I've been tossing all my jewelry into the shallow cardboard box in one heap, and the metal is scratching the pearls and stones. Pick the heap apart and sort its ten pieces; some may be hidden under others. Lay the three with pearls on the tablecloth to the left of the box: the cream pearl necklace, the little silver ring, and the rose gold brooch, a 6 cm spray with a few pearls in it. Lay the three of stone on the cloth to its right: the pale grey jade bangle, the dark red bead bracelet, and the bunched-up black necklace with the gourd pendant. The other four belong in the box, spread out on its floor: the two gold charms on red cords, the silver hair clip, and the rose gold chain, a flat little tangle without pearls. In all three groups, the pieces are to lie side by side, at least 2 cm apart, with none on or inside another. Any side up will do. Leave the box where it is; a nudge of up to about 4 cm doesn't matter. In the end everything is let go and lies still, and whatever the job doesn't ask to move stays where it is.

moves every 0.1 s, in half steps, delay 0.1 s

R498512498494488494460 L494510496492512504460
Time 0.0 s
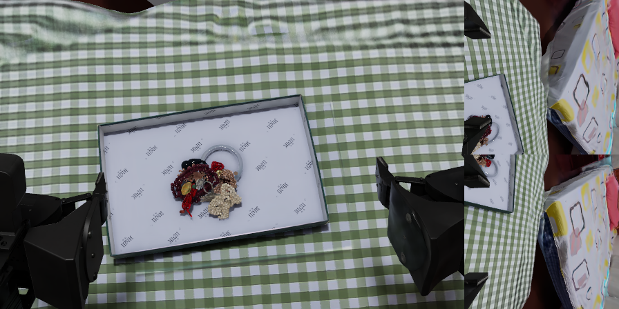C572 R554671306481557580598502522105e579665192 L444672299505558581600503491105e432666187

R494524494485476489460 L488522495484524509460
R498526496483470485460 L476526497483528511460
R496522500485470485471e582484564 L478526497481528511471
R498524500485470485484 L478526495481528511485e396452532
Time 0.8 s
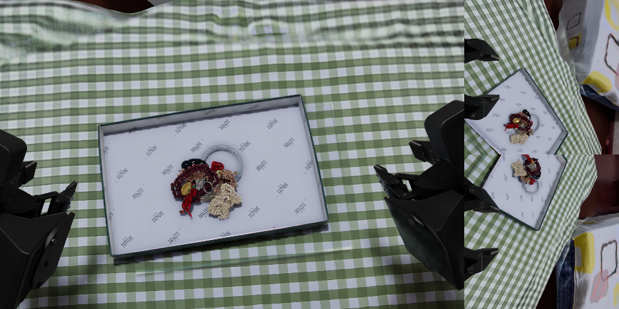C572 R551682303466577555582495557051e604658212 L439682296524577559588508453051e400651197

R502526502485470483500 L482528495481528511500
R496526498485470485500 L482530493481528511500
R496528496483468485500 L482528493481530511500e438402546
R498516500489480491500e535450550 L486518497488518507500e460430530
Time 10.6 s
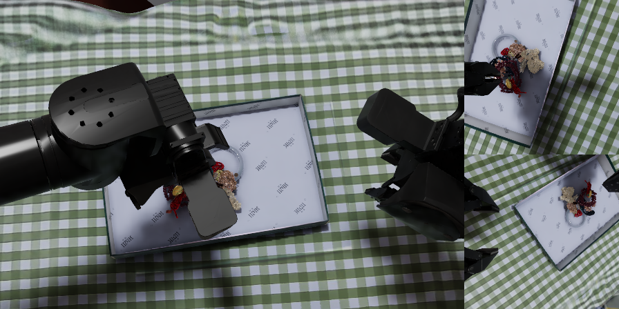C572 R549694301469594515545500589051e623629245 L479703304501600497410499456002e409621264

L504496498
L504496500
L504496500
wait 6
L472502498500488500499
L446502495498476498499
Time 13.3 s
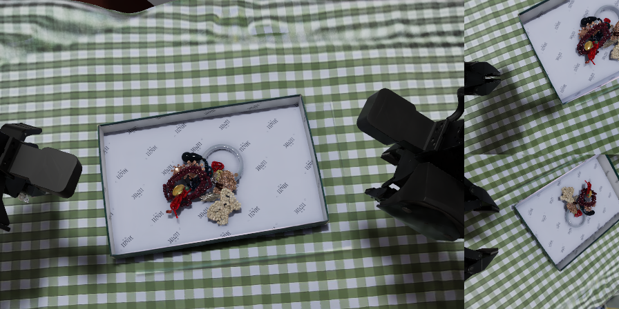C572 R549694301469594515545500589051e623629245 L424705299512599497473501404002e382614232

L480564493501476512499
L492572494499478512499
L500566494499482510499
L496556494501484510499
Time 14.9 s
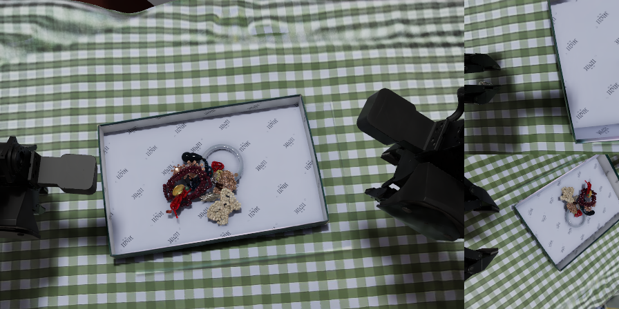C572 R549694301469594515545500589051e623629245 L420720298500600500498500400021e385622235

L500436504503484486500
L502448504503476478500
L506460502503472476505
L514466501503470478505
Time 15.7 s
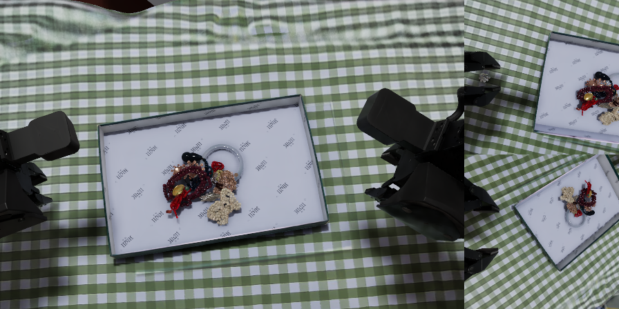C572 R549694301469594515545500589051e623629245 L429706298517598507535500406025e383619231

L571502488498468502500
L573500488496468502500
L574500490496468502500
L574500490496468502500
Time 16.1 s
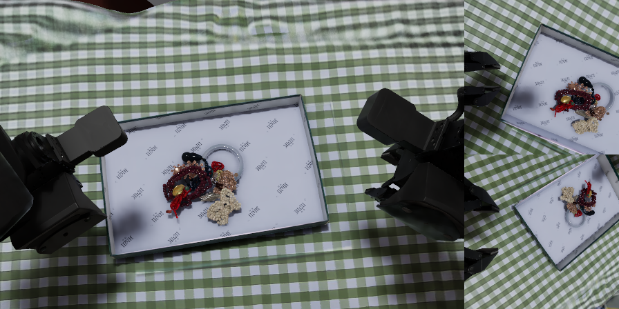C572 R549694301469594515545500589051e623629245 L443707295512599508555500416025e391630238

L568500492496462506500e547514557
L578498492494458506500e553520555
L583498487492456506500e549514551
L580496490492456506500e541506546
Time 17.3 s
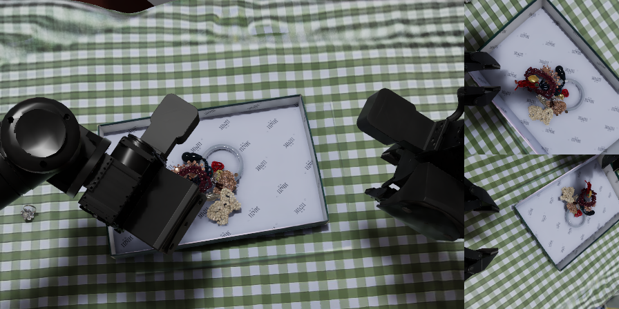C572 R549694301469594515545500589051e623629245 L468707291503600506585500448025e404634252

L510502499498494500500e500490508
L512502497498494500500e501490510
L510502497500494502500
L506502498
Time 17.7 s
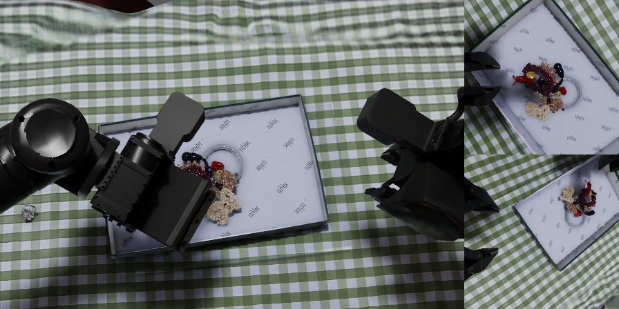C572 R549694301469594515545500589051e623629245 L470708291503600506587500451025e405634253

L504500498
hold
hold
L509514516498500500500
L520528533494498502500
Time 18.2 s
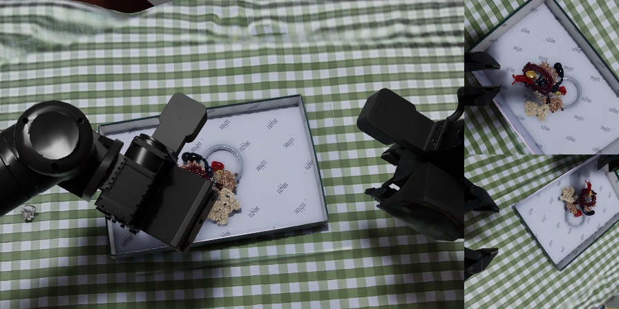C572 R549694301469594515545500589051e623629245 L471708291503600505588500452025e406634254

L518538535494496504500
L509538526494496504500
L503532514494498502500
L500526508
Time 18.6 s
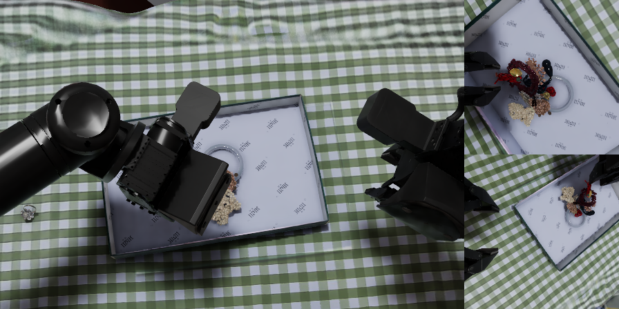C572 R549694301469594515545500589051e623629245 L475715296501600501588500453025e413636259

L498524504
L498524498
L500520496498500502500
L498516496
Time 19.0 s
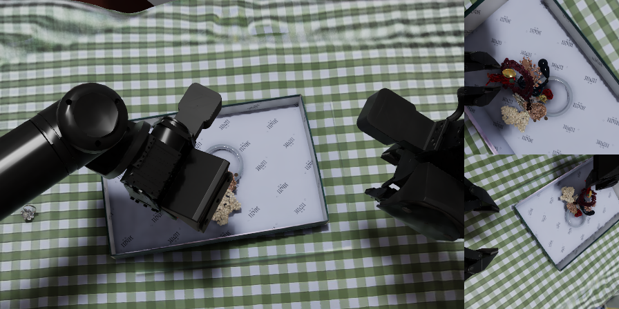C572 R549694301469594515545500589051e623629245 L475719297501600501589500454025e415637259

L500514498
L498514498
L500514498
L500514498
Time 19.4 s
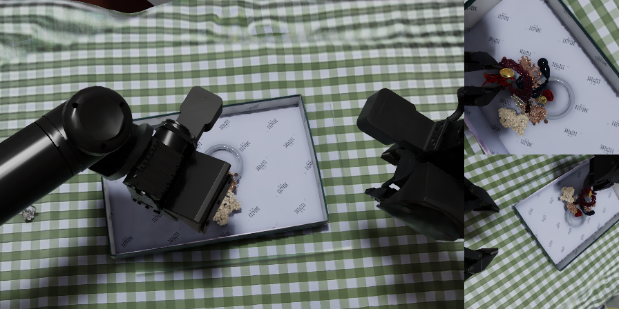C572 R549694301469594515545500589051e623629245 L475721297500600501589500454025e417638259

L500508498
L500504498
hold
hold
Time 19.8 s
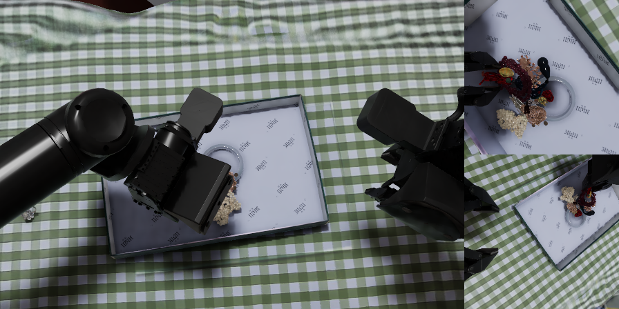C572 R549694301469594515545500589051e623629245 L475723297500600500589500454025e417638259

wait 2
L498502498498498500475
L498502498498498500475
L498492500498498500484
L500482500500500500493
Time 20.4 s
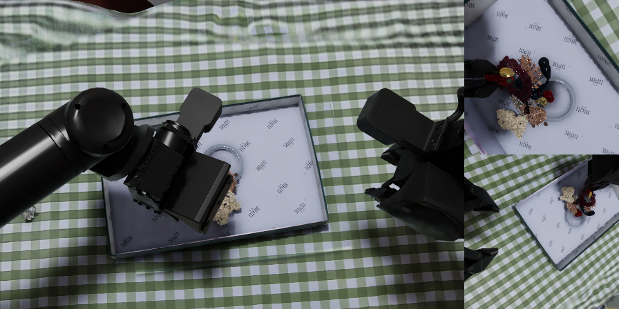C572 R549694301469594515545500589051e623629245 L475723297500600499589500454008e417638259

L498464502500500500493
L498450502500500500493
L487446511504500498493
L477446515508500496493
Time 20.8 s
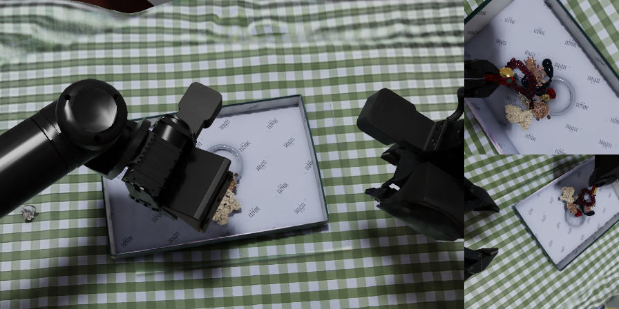C572 R549694301469594515545500589051e623629245 L475716296500600499589499454006e415636260

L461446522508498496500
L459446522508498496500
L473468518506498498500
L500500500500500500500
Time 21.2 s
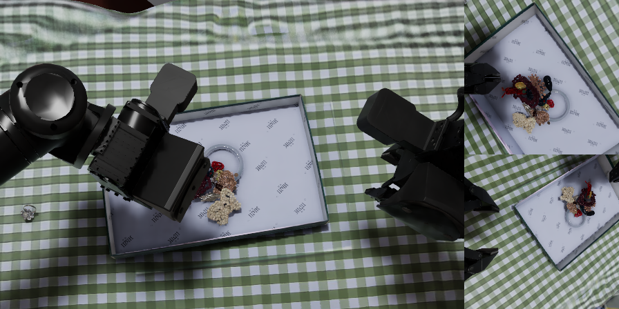C572 R549694301469594515545500589051e623629245 L468707300502600504589500455000e408632258

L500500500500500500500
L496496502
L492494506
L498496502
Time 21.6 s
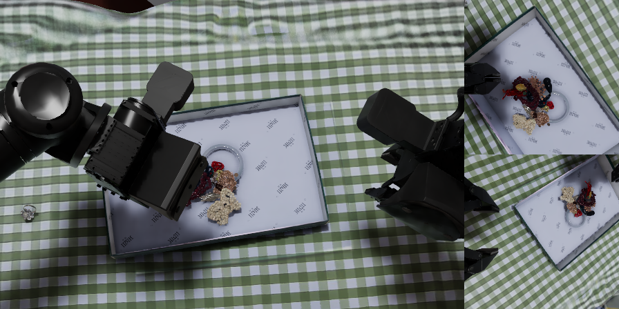C572 R549694301469594515545500589051e623629245 L467707300502600504589500455000e408632258

L498496502
L498496502
L518510493498494500526
L535524482496488502526
L541540474494488502522
L529542478496490500507
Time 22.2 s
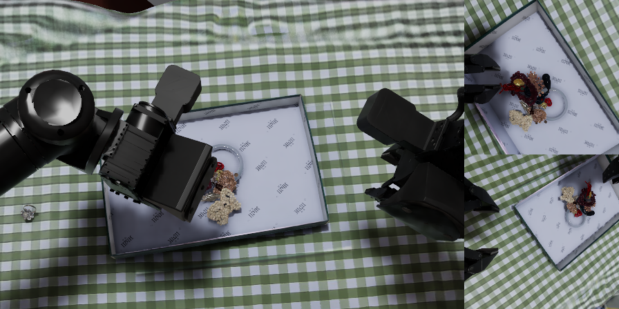C572 R549694301469594515545500589051e623629245 L472709298501600503591500460022e409633258

L517532487498492500500
L510528491498494500500
L504526498498494502500e508500506
L500524498e506496508
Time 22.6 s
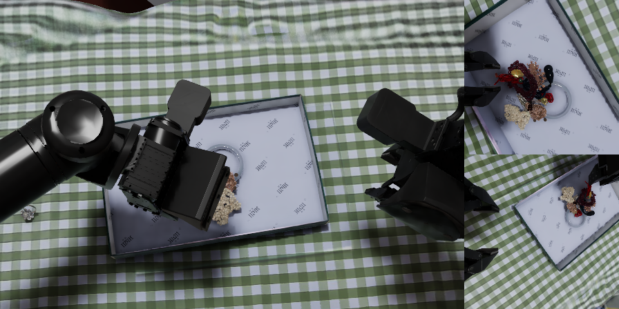C572 R549694301469594515545500589051e623629245 L475716296501600501593500464026e412637257

L500518500498498500500
L500510500
L500510502
L502512500
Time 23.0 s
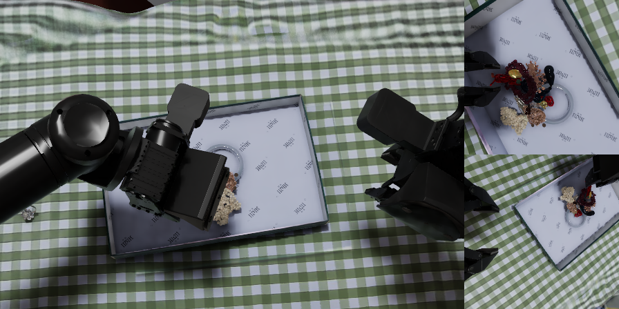C572 R549694301469594515545500589051e623629245 L475719296501600501594499466026e412637257

L502514498
L502514498
L500512498
L500508498
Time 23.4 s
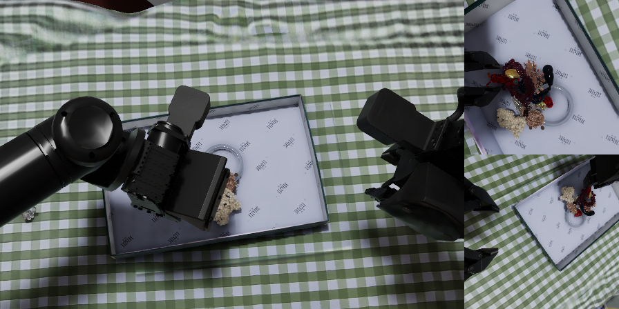C572 R549694301469594515545500589051e623629245 L475721296501600501594499466026e413637257

L502504498
hold
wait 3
L502504496500500502500
L502508494
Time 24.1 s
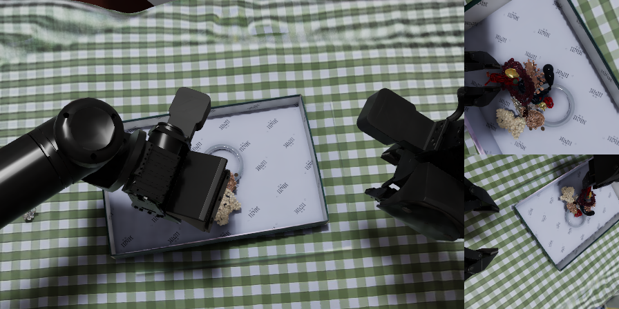C572 R549694301469594515545500589051e623629245 L475722296500600500594500466026e413638257

L502506494498498502474
L502502498498498500474
L502500502500500500484
L500500502500500500486
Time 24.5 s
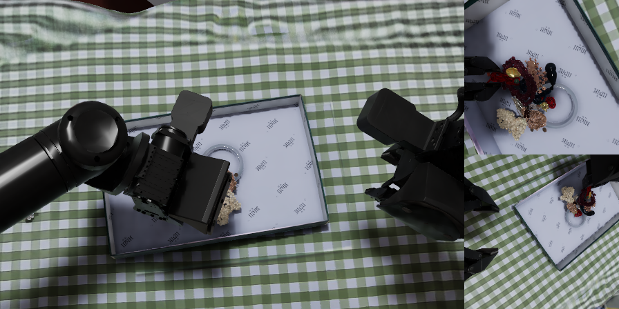C572 R549694301469594515545500589051e623629245 L475723295499600500594500467015e414638257

L500498502500500500486
L500498502500500500486
L500490500
L500482500
L500464502
L498452504
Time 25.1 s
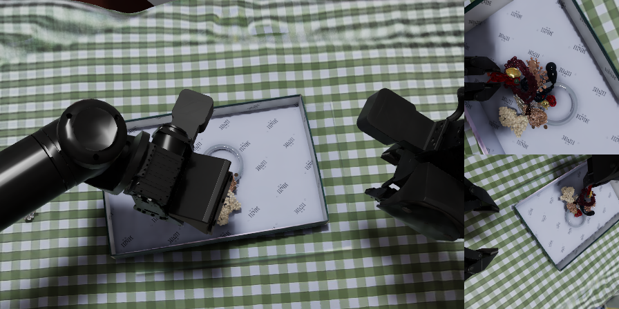C572 R549694301469594515545500589051e623629245 L475720295499600499594500466015e413637258

L491446511504500498490
L481448513506500498490
L467450520506500498490
L461452522
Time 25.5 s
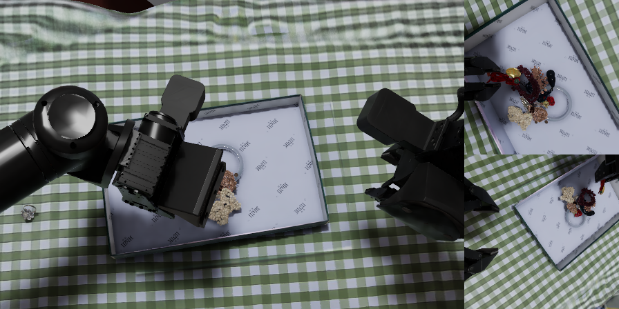C572 R549694301469594515545500589051e623629245 L472711296500600501594500466015e409634257

L475470515e478470501
L492488506e488482503
hold
hold
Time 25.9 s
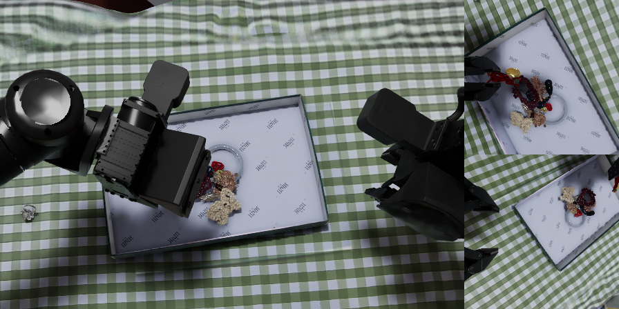C572 R549694301469594515545500589051e623629245 L469706298501600502594500466015e406629258

hold
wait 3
L481510519
L462518538
L451522551
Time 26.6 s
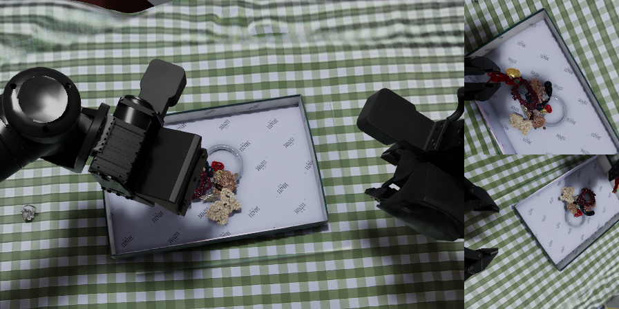C572 R549694301469594515545500589051e623629245 L466707300501600502594499466015e406629258

L455522551
Re506482508 L462534542
Re507480510 L468544534
R480504507500492492472 L483550517
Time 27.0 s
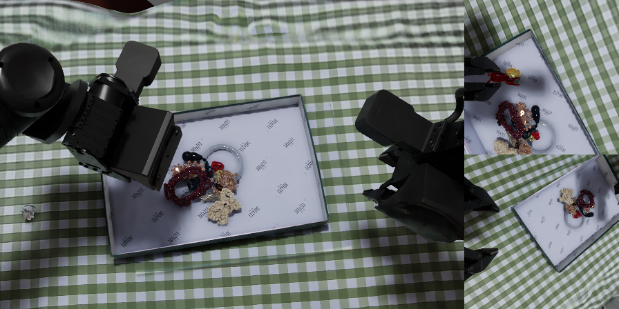C572 R549694300469594515544500590051e622628246 L458713309501600503594500466015e408628260

R450508509495484488472 L492552504496498502490
R426510508493478488480 L502542496
R429510514497478486495 L500532496
R431510512497478486500 L500518498
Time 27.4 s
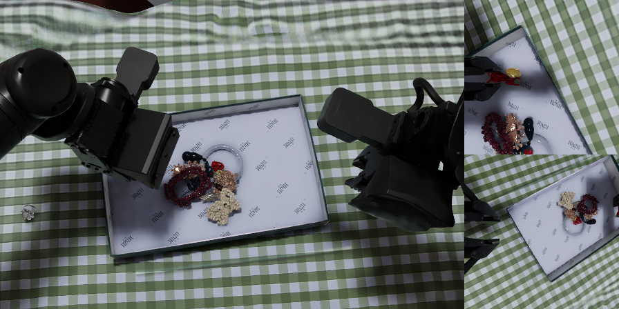C572 R540696302475596509535500594024e614630257 L456722311500600501594500467015e412631261

R430510510495478486500e430474580 L502510498
R435510512498478492500e440464569 L502504500500502500514
R437510518502478496500 L500502500500502500514
R441512515502480498500 L500498498498500500512
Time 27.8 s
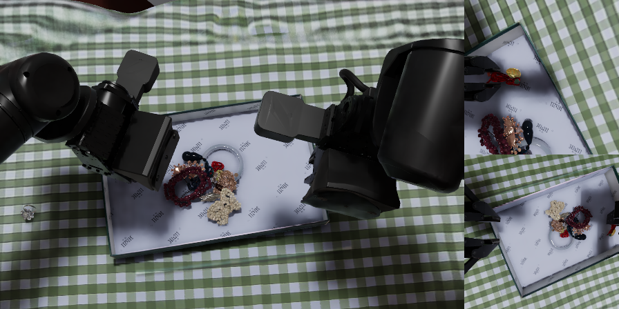C572 R526698304480598504521500598024e600628270 L456723311500600501594500467020e412631261

R437514512500480500500
R439514513500480500500 L502482500
R441514513500480498500e446466539 L502468500
R443514513502480498500e446466535 L500446504
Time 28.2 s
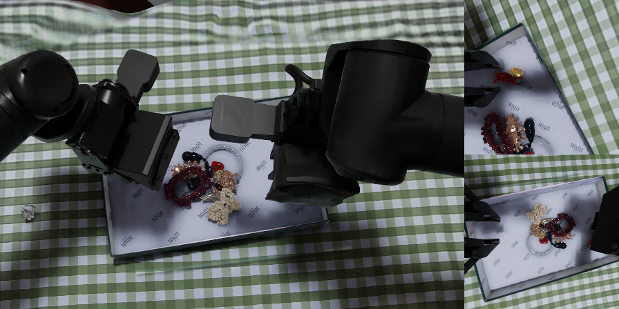C572 R512701306479598501507501600024e590625277 L457721310500600500594500467027e412631262

R447512517502482498500 L498432502
R471508512502488498500 L500450504
R475508511502490498500 L486456501504502500500
R469510512500488498500 L468452498
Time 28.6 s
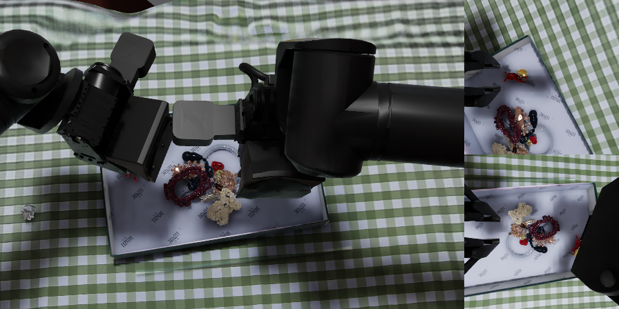C572 R502702308479598499495500600024e581621282 L456711310500600500594500467027e408627261

R465510510500488500500 L450464499
R473510512502490498500 L442486499
R480508509502492498500 L434500496
R482506509500494500500 L436500496502500500500
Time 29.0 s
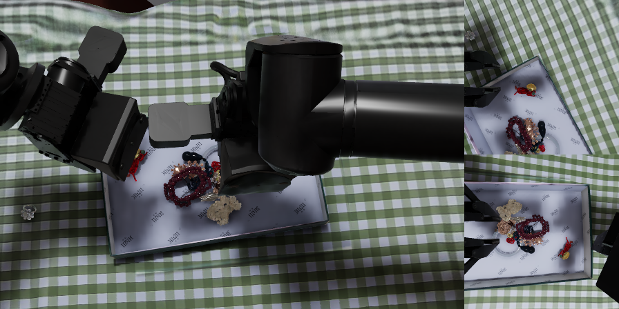C572 R494704309480598497487500599024e574620284 L446705310500600502594500466027e402623258

R488506509500496500500 L438500495
R490506509502496498500 L438500495
R492506506 L440500495502500498500e471474480
R494504506500498500500 L444500495e471472480
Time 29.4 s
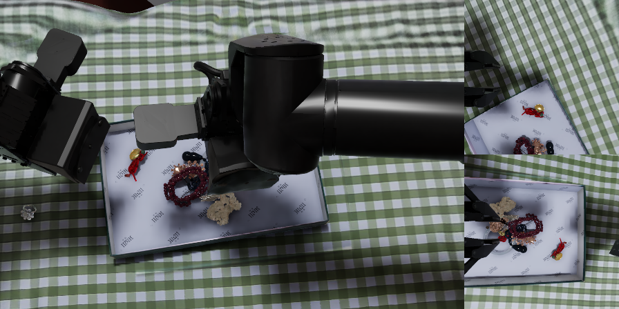C572 R490704309480598496483500599024e570620284 L434705309501600503594500466027e397621254

R500504508 L458498498
R502502508502498498500 L470498498
R504502506 L472500496
R502502506 L472500498
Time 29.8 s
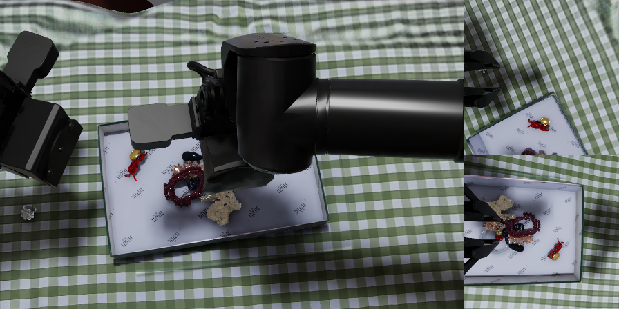C572 R489705310480598496482500598024e568619285 L425705309502600503594500466027e393618251

R504504506 L480498499
R504502506 L484498499e490482497
R506502506 L486498499e490480497
R506502506 L486500499
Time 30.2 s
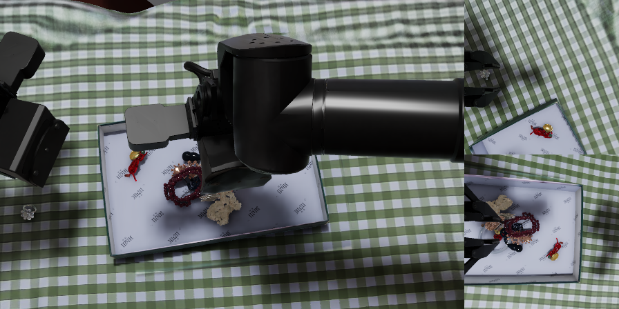C572 R488705310480598496481500598024e568619285 L422705308502600503594499467027e392616250

R502504506500498500500 L492500500
R498504506
R496502506
R496502506500498500500
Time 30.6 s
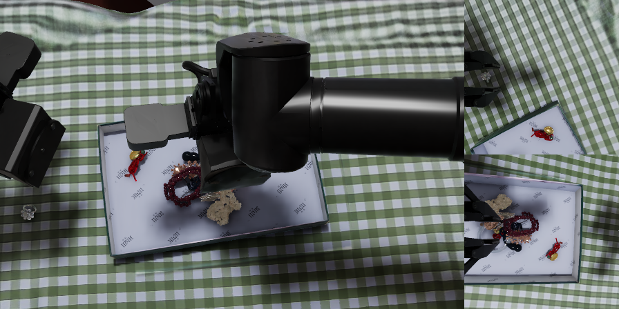C572 R488705310480598496480500598024e567619285 L421705308502600503594500466027e391615250

R498502506 Le496488500
R504502506e502506498 Le496488500
R504500504e504506498
R504502498
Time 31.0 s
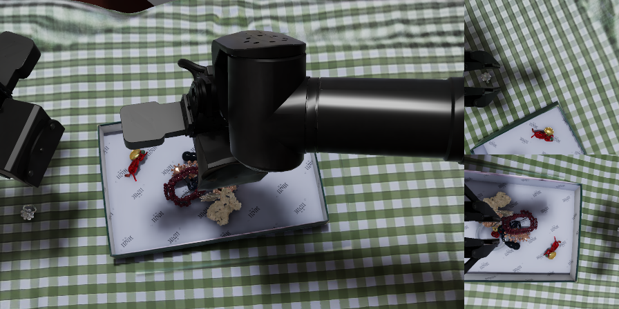C572 R487705311480598496479500598024e566619285 L420705308501600503594500466027e391613250

R506502500
R504500504
hold
hold
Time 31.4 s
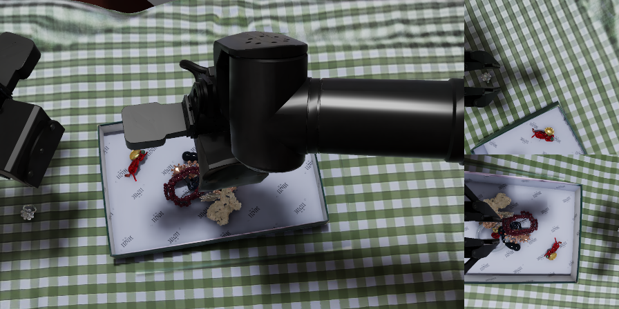C572 R487705311480598495480501598024e566620285 L420705308501600503594500466027e391613250

hold
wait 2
R480514497502498498500
R460528494502496494500
R457540488502494492500
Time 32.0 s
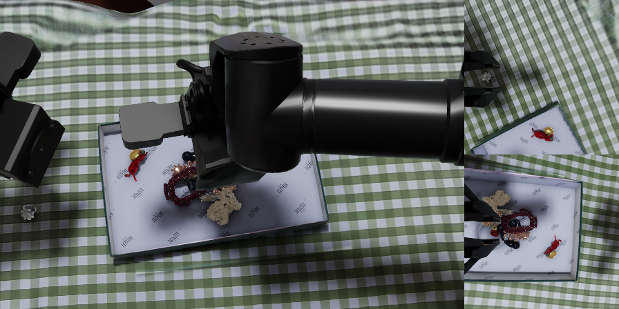C572 R485707311481598496479500598024e564620284 L420705308501600503594500466027e391613250

R469540492502494494500
R482534495500496494500
R492530494
R496528496500498498500e487522489
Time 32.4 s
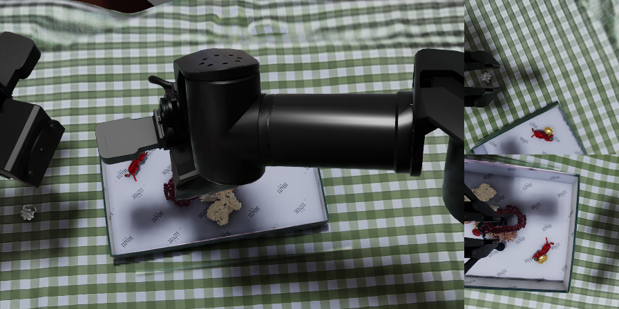C572 R480713310485599497476500597024e555623283 L420705308501600503594500466027e391613250

R502526498
R498522492500500498500
R498512496
R498510496
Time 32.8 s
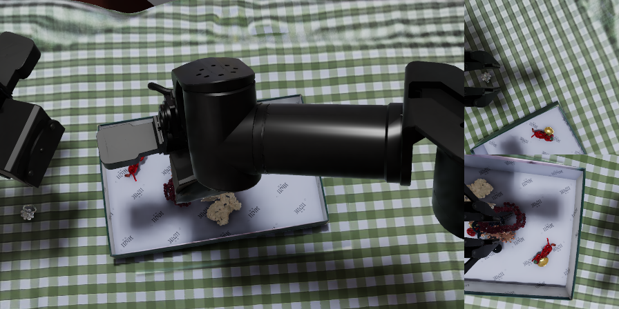C572 R480717310486599497475499597024e553626282 L420705308501600503594500466027e391613250

R500512500
R498516498
R500516498
R500514498e500518492
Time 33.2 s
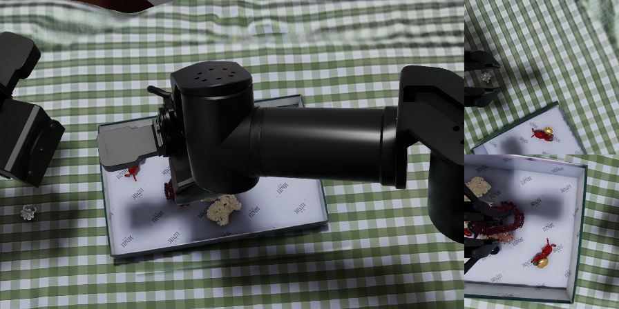C572 R480719310487599497475499597024e552627281 L420705308501600503594500466027e391613250

R498508498e502516492
R498504494
R500502494
R500502494
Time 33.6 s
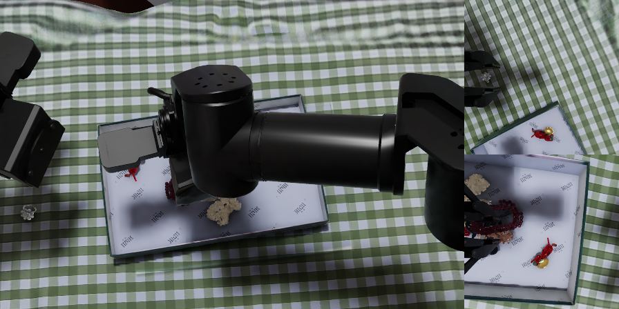C572 R479720310487599498475499597024e552629280 L420705308501600503594500466027e391613250

R500502496
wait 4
R500502496498498500500
R498502494
R498500496498498500477
R498500496498500500477
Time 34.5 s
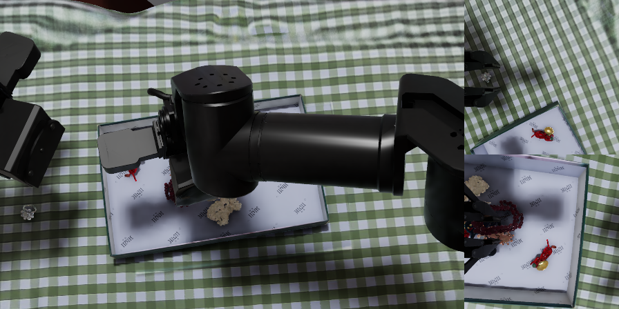C572 R479721310487599496475500597019e552629280 L420705308501600503594500466027e391613250

R500502498500500500485
R500500502502500500486
R500500502500500500486
R500490502
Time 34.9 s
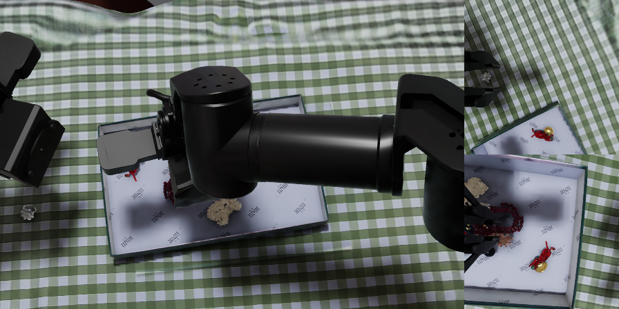C572 R479721309487599496475501597015e552629280 L420705308501600503594500466027e391613250

R500482502
R500462504
R500448508
R505436510502500504490
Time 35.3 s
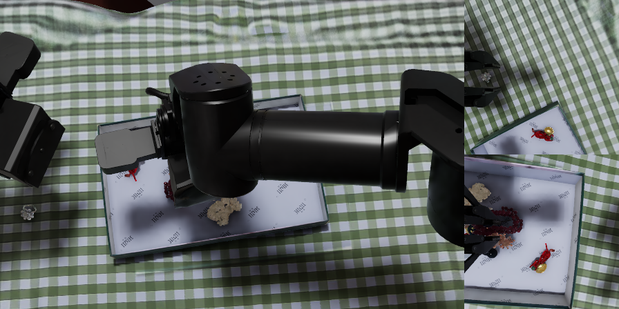C572 R480717308487599495475502597015e553627281 L420705308501600503594500466027e391613250

R512432507e541480514
R531432508502500506490e559482511
R538436504501500510490
R550442505501500510490
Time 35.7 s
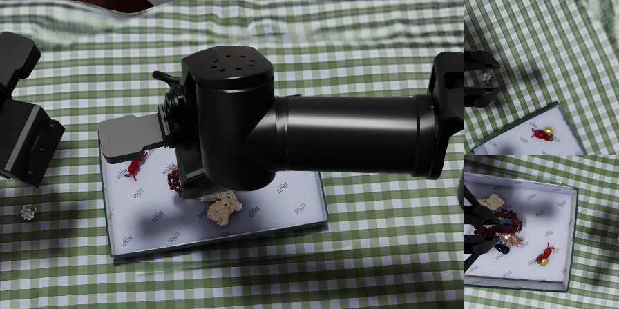C572 R484705308484599494474501597015e561623283 L420705308501600503594500466027e391613250

R552444505500500508490
R532464506
R510482507
R498494504
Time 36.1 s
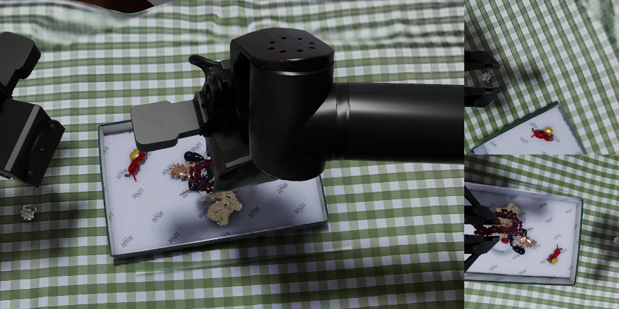C572 R491698308481598494475501597015e573620284 L420705308501600503594500466027e391613250

R498494504
R500494506
R500494506
R500496504
hold
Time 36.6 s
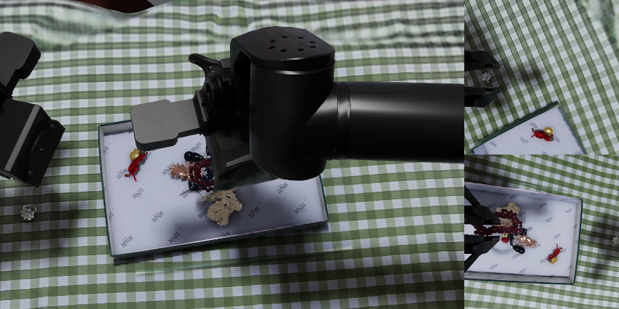C572 R491697308480598494474501597015e574620284 L420705308501600503594500466027e391613250

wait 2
R526502497
R552502491
R569504488
R569506484500500498490
